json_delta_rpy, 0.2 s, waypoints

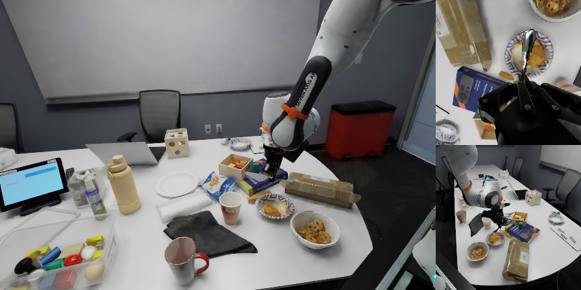R 506 39 136, 7 -6 -100, -27 96 -8, 7. Camera 18 590 630, 77 -48 -42, -56 -83 -7

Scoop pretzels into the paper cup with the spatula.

{"arm": {"position": {"x": -27.4, "y": -28.0, "z": 15.6}, "rotation": {"roll": -1.7, "pitch": 4.2, "yaw": 13.4}, "grip": 0.00}}
